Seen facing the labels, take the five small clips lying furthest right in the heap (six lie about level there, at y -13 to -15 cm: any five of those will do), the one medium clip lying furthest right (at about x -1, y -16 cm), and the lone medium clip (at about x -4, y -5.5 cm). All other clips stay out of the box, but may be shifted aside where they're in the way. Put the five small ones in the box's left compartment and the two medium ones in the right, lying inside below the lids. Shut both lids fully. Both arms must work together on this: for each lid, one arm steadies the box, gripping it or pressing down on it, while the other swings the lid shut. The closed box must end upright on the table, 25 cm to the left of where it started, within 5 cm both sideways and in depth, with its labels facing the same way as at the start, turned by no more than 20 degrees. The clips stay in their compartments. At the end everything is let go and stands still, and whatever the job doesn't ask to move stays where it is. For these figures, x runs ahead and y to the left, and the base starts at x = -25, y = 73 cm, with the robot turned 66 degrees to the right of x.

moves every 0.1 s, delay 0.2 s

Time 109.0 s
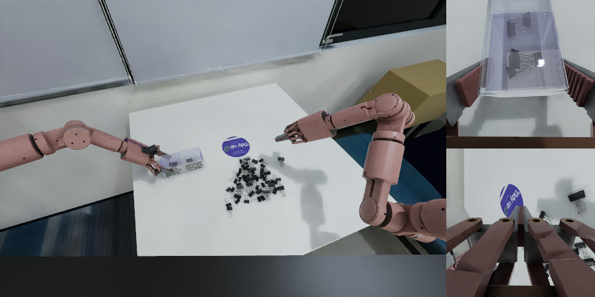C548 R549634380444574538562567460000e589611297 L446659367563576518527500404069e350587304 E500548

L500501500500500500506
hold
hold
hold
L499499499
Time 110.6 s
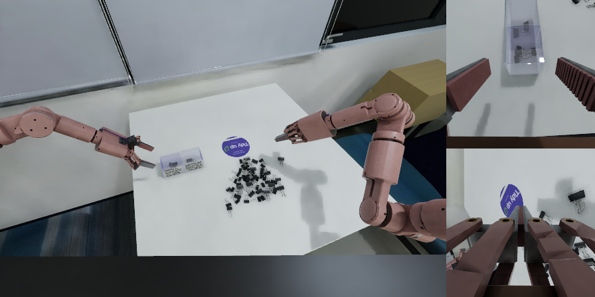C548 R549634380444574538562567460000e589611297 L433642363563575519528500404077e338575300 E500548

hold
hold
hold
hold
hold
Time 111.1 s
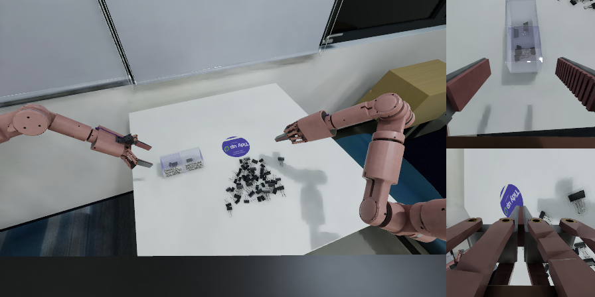C548 R549634380444574538562567460000e589611297 L432642363563575519528500404077e337573299 E500548

hold
hold
hold
hold
hold
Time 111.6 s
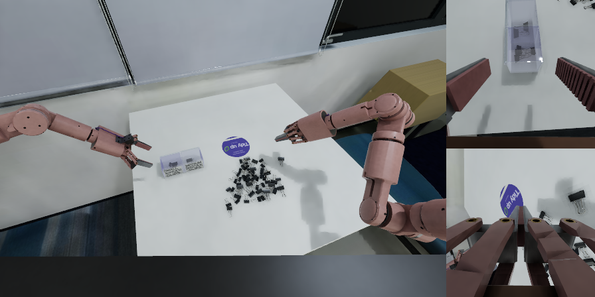C548 R549634380444574538562567460000e589611297 L432642363563575519528500404077e337573299 E500548

hold
hold
hold
hold
hold
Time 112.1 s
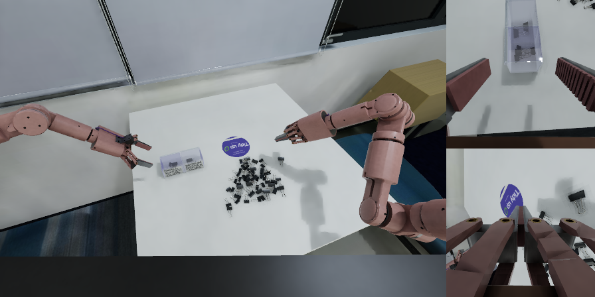C548 R549634380444574538562567460000e589611297 L432642363563575519528500404077e337573299 E500548

done
